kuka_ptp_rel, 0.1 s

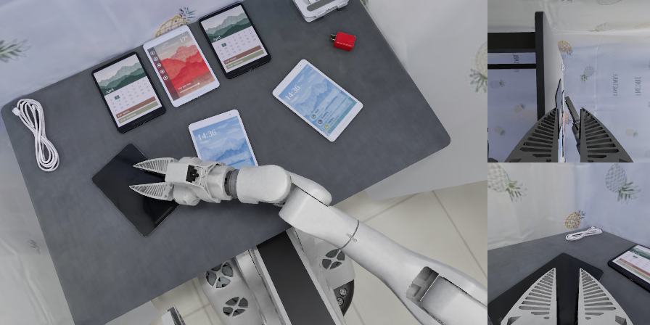R joints -60 0 -34 -70 2 -22 29, 371 229 44, 48 78 -41, 85 -52 0, 39. L joints 146 -4 -4 -112 -90 0 -39, 62 271 54, 100 8 0, 1 -2 100, 38. Base. Camera 169 55 774, 18 -8 -98, -41 -91 0

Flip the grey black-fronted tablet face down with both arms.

R: PTP_REL {A1 0.33, A2 0.22, A3 -0.15, A4 0.71, A5 0.00, A6 0.42, A7 0.13}
R: GRIP(40.2)
L: PTP_REL {A1 0.07, A2 0.10, A3 0.01, A4 0.49, A5 -0.38, A6 0.00, A7 -0.86}
L: GRIP(40.0)
